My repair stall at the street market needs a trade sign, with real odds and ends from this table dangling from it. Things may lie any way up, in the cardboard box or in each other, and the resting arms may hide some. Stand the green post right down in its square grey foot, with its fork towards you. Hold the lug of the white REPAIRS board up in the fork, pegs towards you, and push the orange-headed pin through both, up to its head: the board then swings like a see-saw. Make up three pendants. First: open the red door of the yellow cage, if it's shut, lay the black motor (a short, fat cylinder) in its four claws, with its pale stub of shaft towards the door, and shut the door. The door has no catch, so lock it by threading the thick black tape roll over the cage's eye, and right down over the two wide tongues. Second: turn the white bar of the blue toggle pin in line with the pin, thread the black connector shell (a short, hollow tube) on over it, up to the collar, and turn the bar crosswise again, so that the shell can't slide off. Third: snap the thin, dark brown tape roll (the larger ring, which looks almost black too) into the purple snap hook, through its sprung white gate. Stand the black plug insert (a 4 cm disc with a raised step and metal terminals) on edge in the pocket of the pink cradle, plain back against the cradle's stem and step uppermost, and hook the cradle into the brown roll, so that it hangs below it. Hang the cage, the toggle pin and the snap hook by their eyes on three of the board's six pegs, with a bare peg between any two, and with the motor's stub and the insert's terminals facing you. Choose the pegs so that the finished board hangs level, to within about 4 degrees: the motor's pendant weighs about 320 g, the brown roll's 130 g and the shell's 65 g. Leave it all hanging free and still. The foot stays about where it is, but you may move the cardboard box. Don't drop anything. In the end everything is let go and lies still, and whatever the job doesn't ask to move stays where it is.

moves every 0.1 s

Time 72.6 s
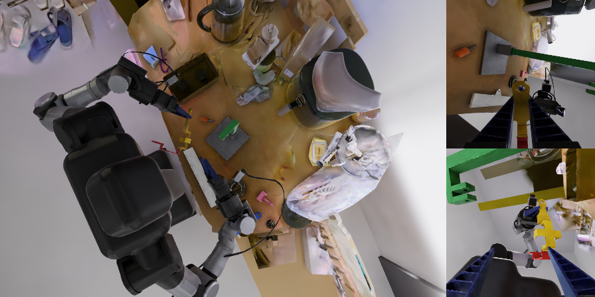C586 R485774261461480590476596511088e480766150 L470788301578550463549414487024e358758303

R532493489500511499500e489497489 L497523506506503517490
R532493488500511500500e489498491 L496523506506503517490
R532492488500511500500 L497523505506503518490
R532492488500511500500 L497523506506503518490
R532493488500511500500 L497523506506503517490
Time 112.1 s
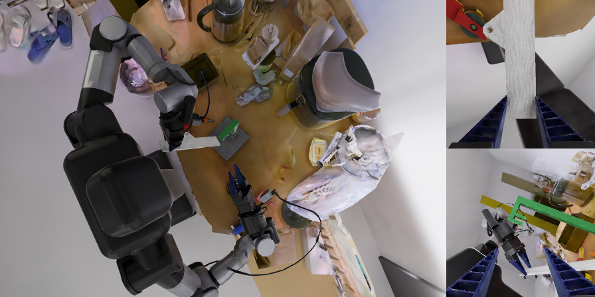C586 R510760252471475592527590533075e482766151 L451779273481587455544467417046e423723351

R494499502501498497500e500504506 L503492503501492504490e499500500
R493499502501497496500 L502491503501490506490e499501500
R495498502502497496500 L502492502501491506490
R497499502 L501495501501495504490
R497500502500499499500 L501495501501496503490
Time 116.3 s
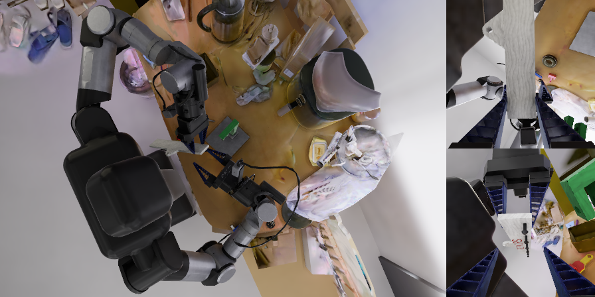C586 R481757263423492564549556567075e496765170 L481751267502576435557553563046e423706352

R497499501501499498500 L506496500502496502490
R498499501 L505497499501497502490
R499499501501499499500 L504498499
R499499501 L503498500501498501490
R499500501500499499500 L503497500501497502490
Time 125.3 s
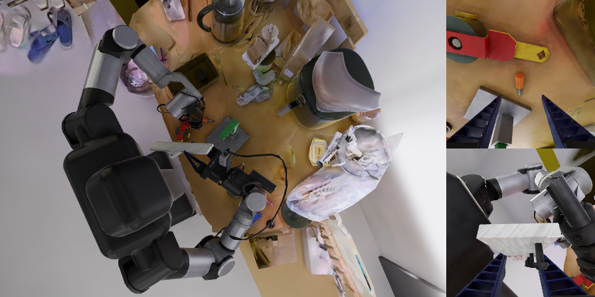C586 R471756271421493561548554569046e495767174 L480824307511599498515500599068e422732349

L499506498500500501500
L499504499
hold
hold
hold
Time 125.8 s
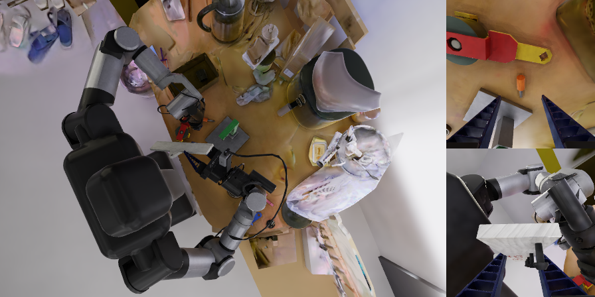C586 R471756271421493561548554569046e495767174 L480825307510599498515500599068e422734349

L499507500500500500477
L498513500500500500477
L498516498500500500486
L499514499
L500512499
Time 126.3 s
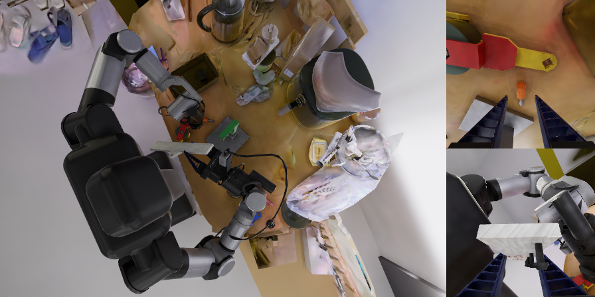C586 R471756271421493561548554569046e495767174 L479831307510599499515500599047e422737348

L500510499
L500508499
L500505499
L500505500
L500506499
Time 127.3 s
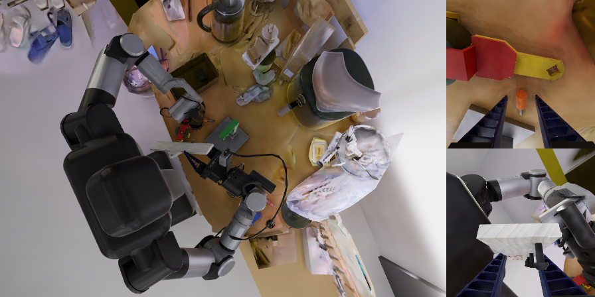C586 R471756271421493561548554569046e495767174 L479836307510599499515500599047e423740347

hold
hold
L500500500500500499460
L500500500500500500460
L499500500500500500467
L500500501500500500485
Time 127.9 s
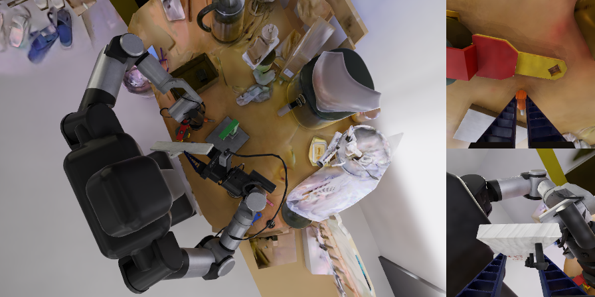C586 R471756271421493561548554569046e495767174 L480836306511599498515500599015e422740347

L500500501500500500485
L500500501500500500485
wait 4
R501503498 L500497501
R503505497500502501490 L500494500
R509511495498505503490 L501486499499500500490
R513515492498506504490 L502480498498501499490
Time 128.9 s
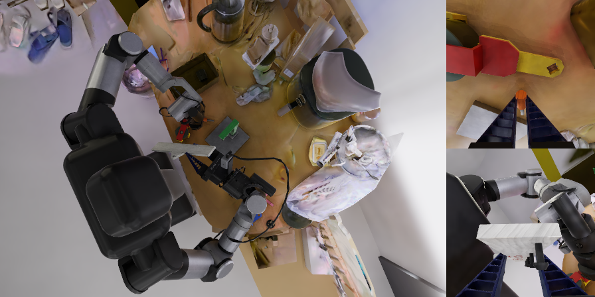C586 R473759269423492564550555567046e493768172 L479833306511599497515501599015e421737348

R517519490497508505490 L506477497494502497490
R519522489496509506490 L506477494490502496490
R520523489496510506490 L509478493487502495490
R520523489496510506490 L508480490484502494490
R520522489495509506490e484506492 L507481492483500493490
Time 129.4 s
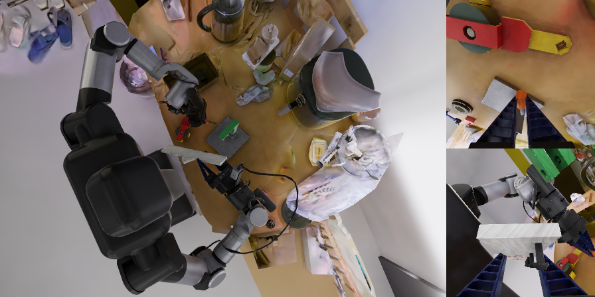C586 R483770263435490576554564554046e487769164 L482822302518595474521523595015e415730351

R520522490495509506490e486506495 L505482492483499494490
R520520492495509506490 L505482491483498494490e479498501
R520520493494508506490 L504482490483497493490e478501500
R520518494494508506490 L502482490483495494490
R520517494494508506490 L501481490484495494490
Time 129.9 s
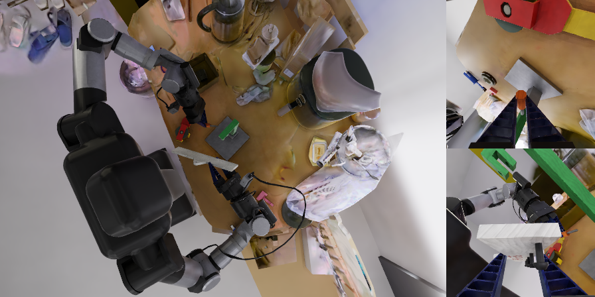C586 R493779260448492585553575540046e483770161 L484812295530579446522549584015e404728352

R519515495493508506490 L501481489484494494490
R519514496493508506490 L500482489483493495490
R518513497494507506490e495502499 L499481488483492495490
R518512498493508506490e495502499 L500481488484492495490
R517509499494508505490 L499480485483493495490
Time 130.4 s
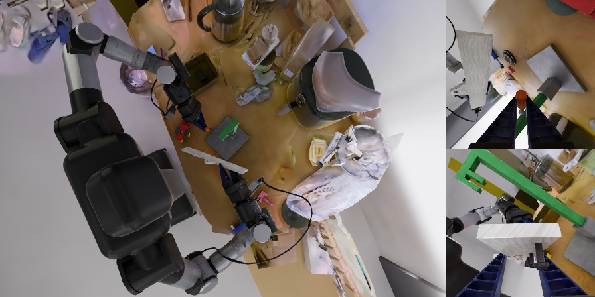C586 R503786258461498592549584523046e481770159 L484801289545556430518571568015e393732350

R515509499494508505490 L500479485483492495490
R516509500494508505490 L499479485483492496490
R516508500494508504490 L500479485483492495490
R517506501494508504490 L501478484483492495490
R516506502495508505490 L500478484483492496490
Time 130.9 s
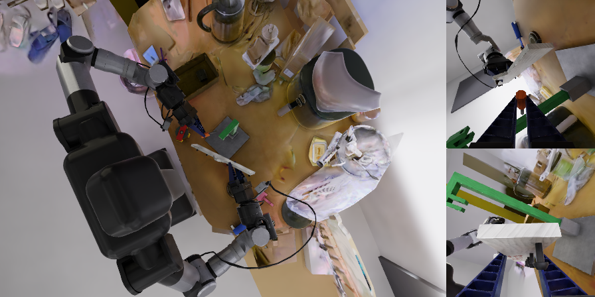C586 R512790258475505597543590507046e480769156 L484791282559529425516587547015e382742342

R517506503495509505490 L500477485483492495490
R517505503495509505490 L501477485483492495490
R516502505496508506490 L501478485483492495490
R514500506496507506490 L501478485483492495490
R509496509497507507490 L500478485482492495490
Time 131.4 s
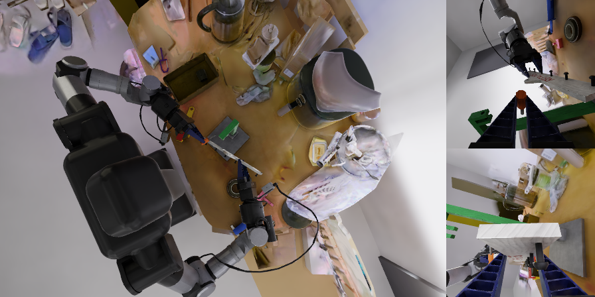C586 R520791261489511599532594493046e479769155 L485780274572501430518596521015e372753329

R505491511499507507490 L500478485483493495490
R498487512500506508490 L500478486483493495490
R495484513501506509490 L500478487483493494490e489520459
R490481514503505509490 L501477487482493494490
R487479515504505508490 L502477488482493494490
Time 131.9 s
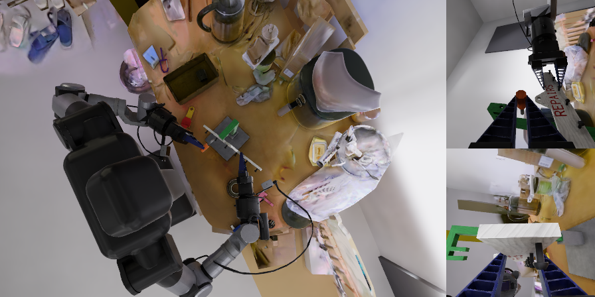C586 R520783267500508600516598492046e475770153 L486768268579474444527596494015e367764310

R484477515504504508490 L503473489482494494490
R483476515505504509490 L504470490482495494490
R484479513505503508490 L505469492484497495490
R485482512504503507490 L505469493486498495490
R490488507502502504490 L504479496492499496490
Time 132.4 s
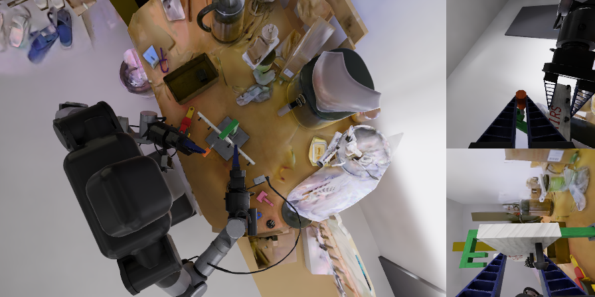C586 R513773273506501600502600498046e471771152 L488755263579454459536588470015e367769295

R493493504 L502488498496500498490
R497497502501500501490e495503503 L502492500497500499490e501502489
R497497502e495503503 L502492499497500499490e501503488
R498498501 L501495501
L500497501
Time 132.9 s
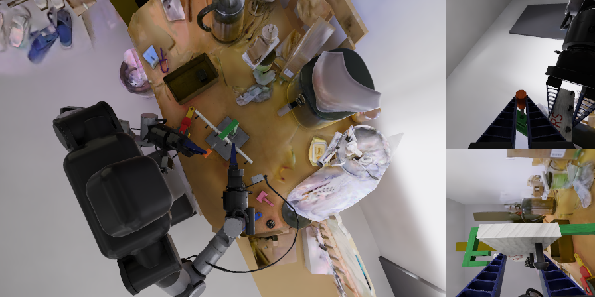C586 R512772274506500600500600500045e469771153 L489752263579452461537587467015e368770292

L500498500
L500498500
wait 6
R500497499
R500495498501500499490 L500500499501499499490
R500492498 L500501499
R499490499 L500502499
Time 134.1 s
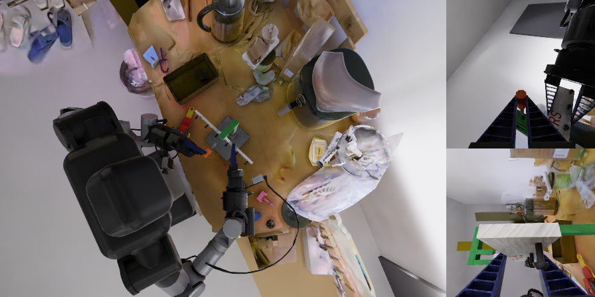C586 R512769274506499600501600501046e469771152 L489752263578451462538587468015e368770291

R499493499 L500502499
R500494500
R500494500
R500493500
R500494500
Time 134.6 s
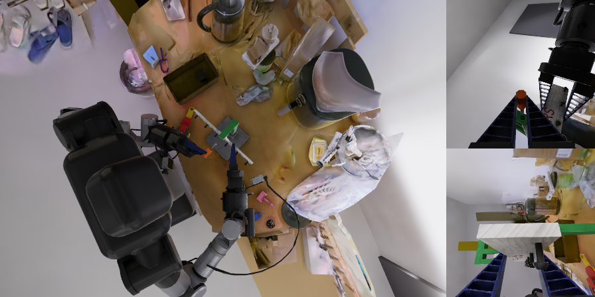C586 R512766274506499600501600501046e470770151 L489752263578451462538587468015e368770291

R500493500
R500493500
R500496500
hold
hold
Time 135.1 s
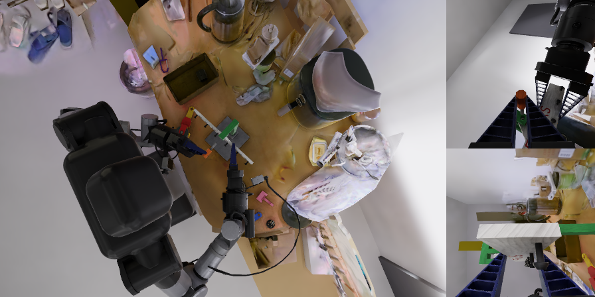C586 R512764273506499600501600501046e471769150 L489752263578451462538587468015e368770291

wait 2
L502500501
L503500503
L503500504
L504500505
L505501505
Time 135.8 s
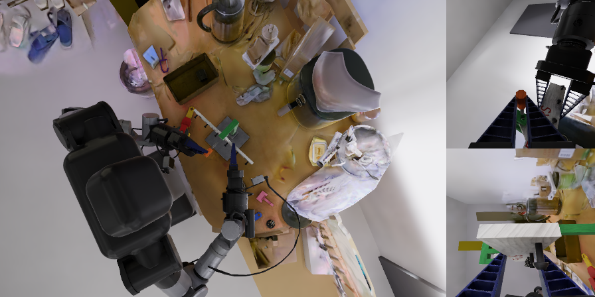C586 R512764273506499600501600501045e471769150 L490752264578451461539586468015e369771292

L505501506
L503501505
L503500504
L504501505
L505501506
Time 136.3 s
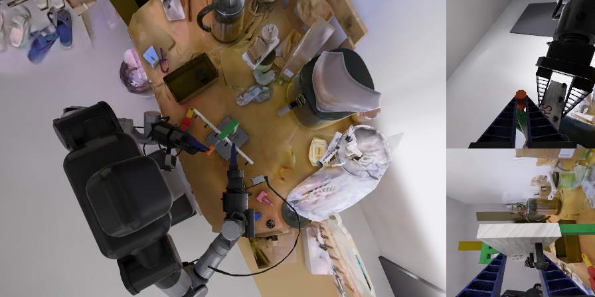C586 R512764273506499600501600501045e471769150 L492752266578451462539586468015e371772293

L505501506e502502498
L505501505e502502498
L504500505
L504500505
L504500506
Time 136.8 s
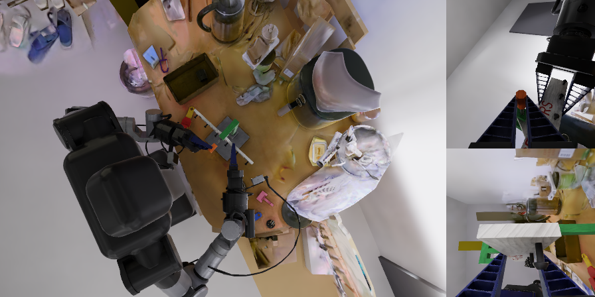C586 R512764273506499600501600501045e471769150 L494752267578451461538586468015e373773293

L503500505
L503500505
L504500505
L505500506
L505500506
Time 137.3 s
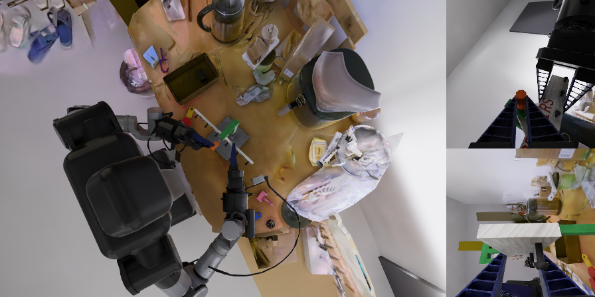C586 R512764273506499600501600501045e471769150 L495752269578451462538586468015e374773294

L504500505
L504500505
L505500506
L505500506
L504500504
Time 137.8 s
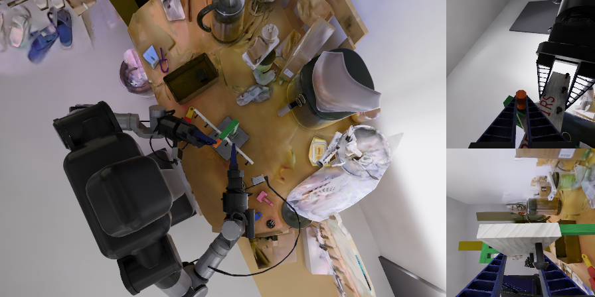C586 R512764273506499600501600501045e471769150 L497752271578451462538586468015e376774295

L503500504
L500500500
L500500500
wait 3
L502500501
L503500503
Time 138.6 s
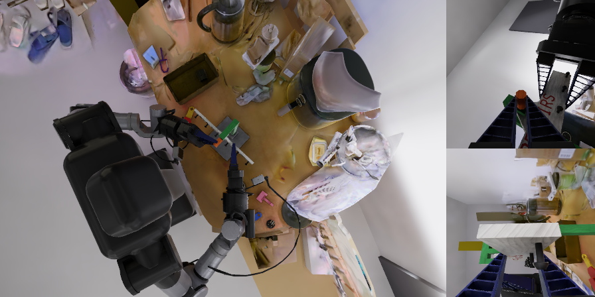C586 R512764273506499600501600501045e471769150 L498752272578451462538587468015e376774296

L503500504
L503500504
L502500503
L500500500
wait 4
R500500500 L501500502
L502500503
L502500502
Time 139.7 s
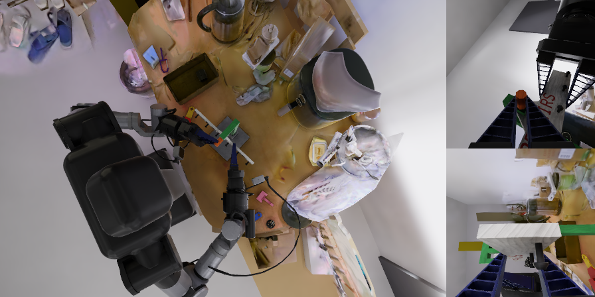C586 R512764273507499600501600501045e472769150 L499752272578451461538587468015e377774296

L501500502
L501500502
L501500502
L501500502
L501500502
L501500502
L501500502
R499500500500500500536 L501500502500500500531
R499500500500500500536 L501500502500500500531
R501499500501500500530 L500500502500500500525
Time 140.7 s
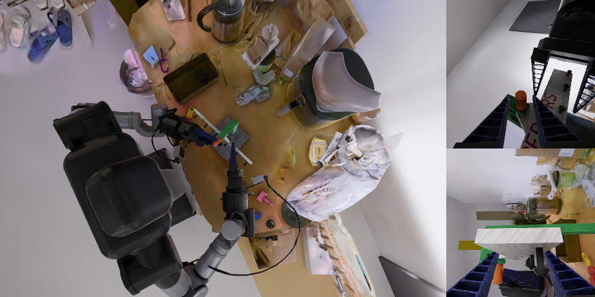C586 R511764274505499600501600501075e471769150 L499752273578451461538586468042e377775297

R503500500501501500510 L500501501500500500507
R505500499
R505500499
R505499499
R505499499 L499500501
R505499499
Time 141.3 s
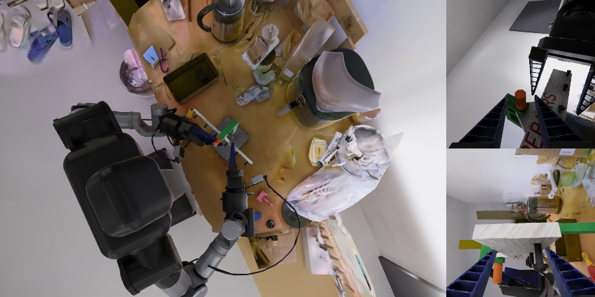C586 R511764274505499600501600501080e471769150 L499752273578451461538586468045e377774296

R504499492 L492504501
R504499486 L485507500
R500501475499500500500 L478513500502499502500
R499501467498500501500 L475515499505498502500
R501501478 L484509499504499501500
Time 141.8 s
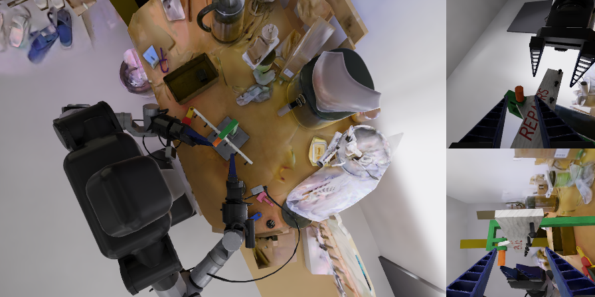C586 R510765264505500600500600500080e466766144 L490757273579453461538588471045e370771295

R499501479497501502500 L490509499506499503500
R495502470496500503500 L489512499510497504500
R497503473496500503500 L490512500508497503500e486491495
R498505473494501504500 L492513500510497504500
R496506468492500506500 L493516500514496506500
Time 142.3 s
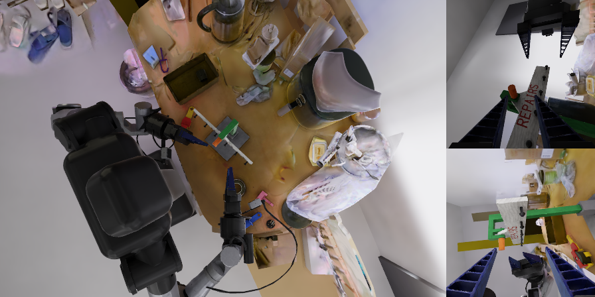C586 R508766250504509599493599491080e461759135 L486763272584466458533594489045e364766295

R497506475493500505500 L495513500511497505500
R501507479492501505500 L495514500512498504500
R502509476490502507500 L494521500516497506500
R505513477489502508500 L493525502518497507500
R506514483489502509500 L492524502518498507500
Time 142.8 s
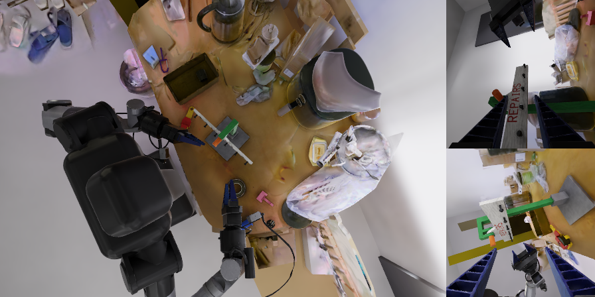C586 R508772239503526596479595475080e462747127 L483773272588487455523596517045e358760297

R510516488488503508500 L491524503518498506500
R512518491488503508500 L490523503518499506500
R511518495488503508500 L489524504519500507500
R511519496488503508500 L488523504519501506500
R509520497489502508500 L486522504518502506500
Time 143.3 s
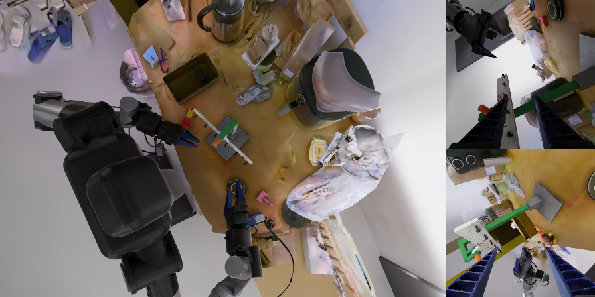C586 R512781235501547588463582456080e473737124 L478786274589512455513586549045e353752303

R510522497489502508500 L484522505518502506500
R510522498488502508500 L483521506519503506500
R509522498488502508500 L483521507518504506500
R508522498489502507500e522498510 L482520507518506506500
R507524497489502508500e520502512 L480520507518506506500
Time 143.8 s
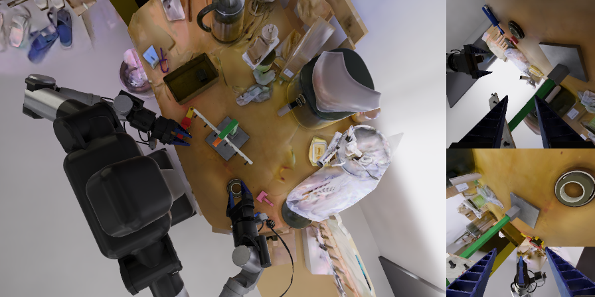C586 R515794233494565576449564442080e485733127 L469797278583536458509566575045e351742314

R507523498489502508500 L480518507517506505500e500478520
R508523497489501508500 L479518507517507506500
R507523497489501508500 L479518509517507506500
R507523497489502509500 L480517509516508505500e518473536
R506523497489502509500 L480518510516509505500
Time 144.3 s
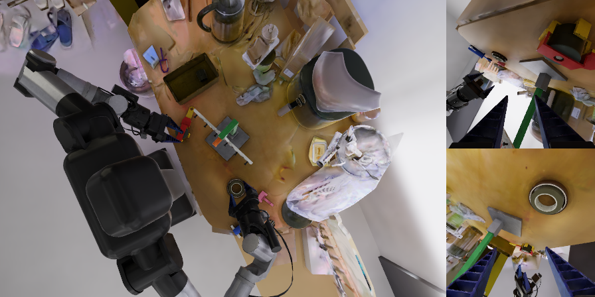C586 R517806231484577561439541432080e495736135 L458807284573557463515541590045e357729329

R508522496489502508500 L480519511516509506500
R507522496489501508500 L480519511516509506500e541476540
R507522495489502509500 L480520512516509506500e537481531
R506520495490502508500 L483520512515509505500
R506517496491502506500 L486517510512508505500
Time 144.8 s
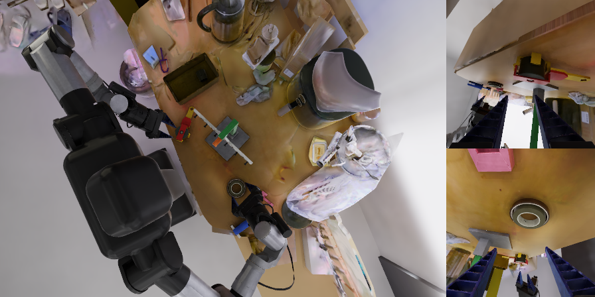C586 R519817228472585546433517428080e503741145 L449817290562573470527516595045e372720344

R506514497493501505500 L489514510510506504500
R505511498495501504500 L492512509508504503500
R504508498496501503500 L493510507506503503500
R503506498496501503500 L495508506505503502500
R503505499497501502500 L496506505504502501500
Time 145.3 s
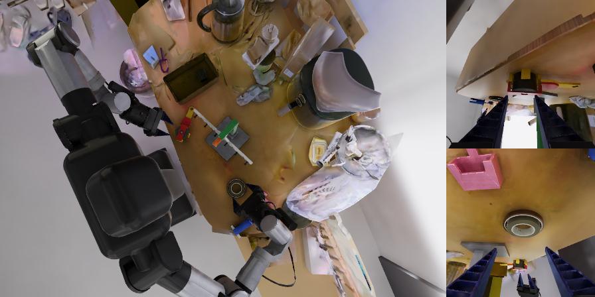C586 R520822226466586538431505428080e506743151 L446822293556579476533505594045e375719346

R503505500498501501500 L496506505504502501500
R502504500498501501500 L497505504503501501500
R502503500 L498504503503501501500
R503503500499500501500 L497505503503501501500
R503504500498500502500 L497504503502501501500
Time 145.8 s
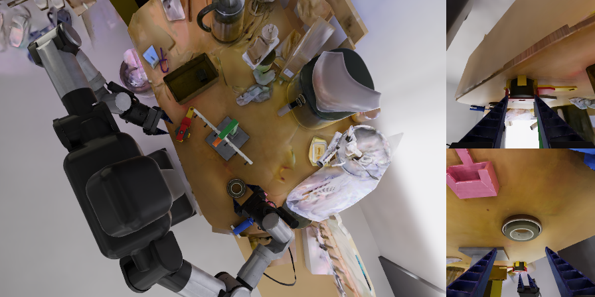C586 R520824225464586535431501428080e507744153 L444825295555581479536501593045e376720346

R502502501 L498503502
R502501501
hold
hold
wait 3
R498505503 L503506499
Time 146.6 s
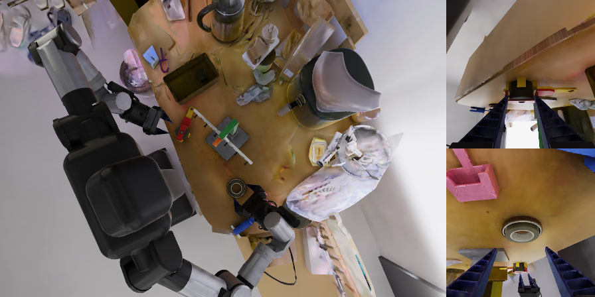C586 R521825225464586535431500428080e507745154 L444826296554582479536500593045e376721346

R495511504 L506512498
R493515504 L508513498
R493514503 L508512498
R495511503 L507510498
R496509502 L505508498
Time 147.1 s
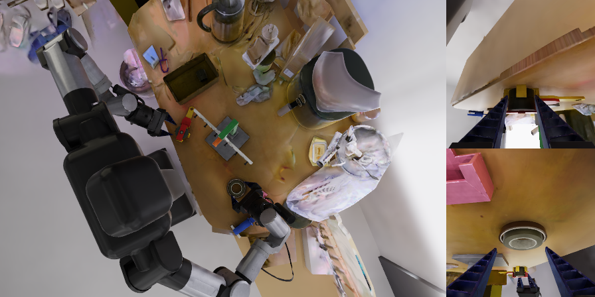C586 R518830228464586535431500428080e506748156 L447832294554581479536500593045e377728346

R497508501 L504506499
R497505500 L503504499
R498505500 L503504499
R498506501 L503505499
R497506502 L503505499
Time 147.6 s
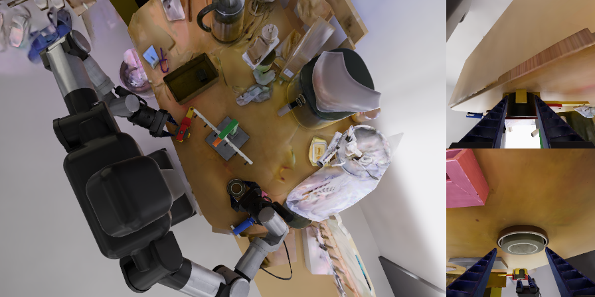C586 R517833229464586535431500428080e506749157 L449834294554581479536500593045e378731345

R497505501 L503504499
R498503500 L502502499
R499502499
hold
hold
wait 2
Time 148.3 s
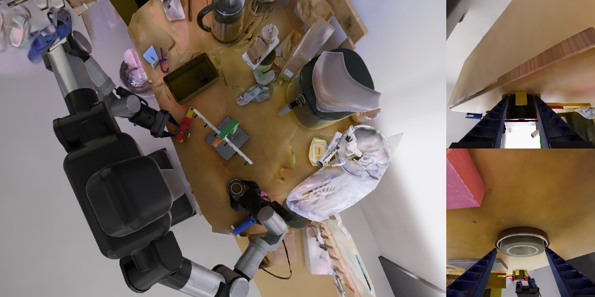C586 R517834229464586535431500428080e506749157 L450835294554581479536500593045e379732345

R500501500500500499460 L500500500500500501460
R500501500500500499460 L500500500500500501460
R500501499499500500460 L501499500500501500468
R500501499499500500460 L500500501500501500483
R501500499500500500460 L500500500500500500483
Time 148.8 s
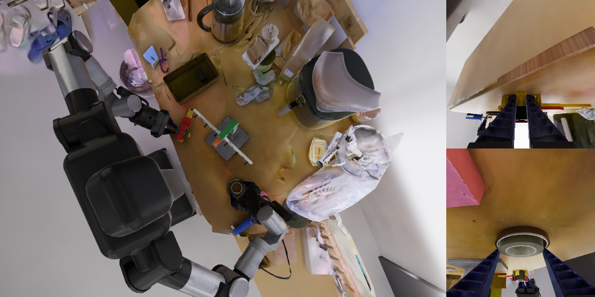C586 R517834229464587535431500428070e506750157 L450835294553582479536501593018e380732346

L500500500500500500483
hold
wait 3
R500498499 L499497500
R500495499 L499494500
R499487500 L500487499500501499490
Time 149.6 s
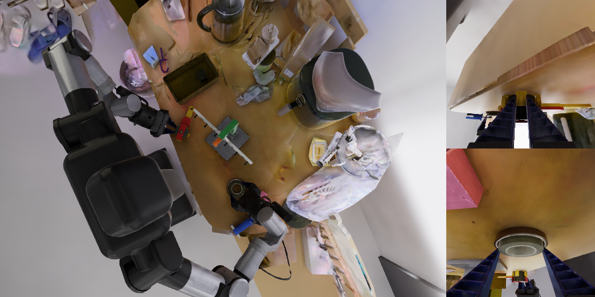C586 R517833228464587535430500428070e506749156 L449834294553582479537500593018e379730346

R497479503 L501482498501501498490
R492472505500501499490 L504480495503504495490
R487470506 L505480492504506493490
R482469508501501500490 L506484490506508491490
R479469509501502500490 L507488489507510489490
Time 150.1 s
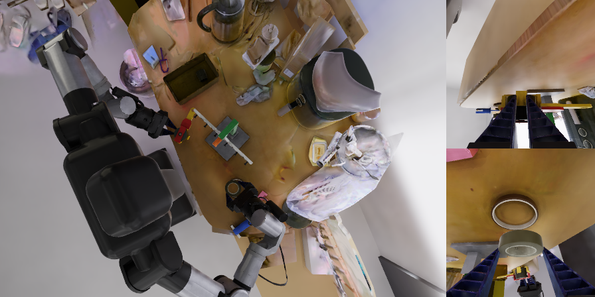C586 R511820230465587535428499431070e506743150 L451825291560577479546488588018e377727346

R486480506 L505493492504506493490
R487479506501501500490 L506496493505506493490
R484473507500504501490 L510494490507509489490
R487478507 L507496492505505493490
R487478507501501501490 L507496493505505493490
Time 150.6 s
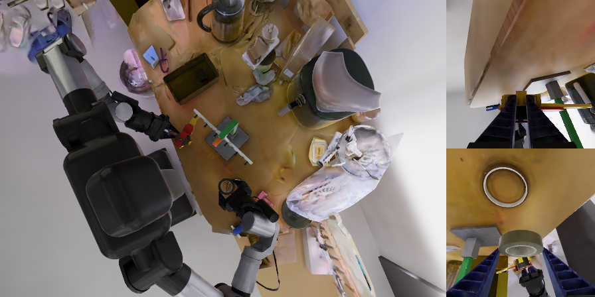C586 R504810233466587536425498434070e505738146 L454823287568570479553472580018e375731343

R485471508501504501490 L511494490507509490490
R489478507 L507496493505506493490
R490477507501502501490 L507497493505506493490
R489470509500505503490 L511495491507509490490
R493476508501503501490 L509496493505506492490
